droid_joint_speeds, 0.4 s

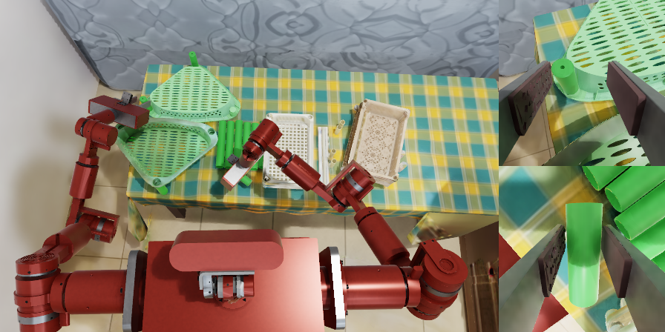R joints 153 -107 -140 -55 39 97 4, 379 7 56, 11 15 -98, 76 -65 -2, 28. L joints -113 -84 107 -97 -15 73 1, 618 333 133, 65 -26 -71, -36 -93 1, 44. Camera -23 -34 1256, 34 0 -94, -2 -100 -1

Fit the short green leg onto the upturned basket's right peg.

[-0.26, 0.29, 0.69, -0.46, 0.09, -0.10, 0.93, 0.82, -0.10, 0.04, 0.17, -0.47, -0.26, 0.59, 0.01, 0.53]
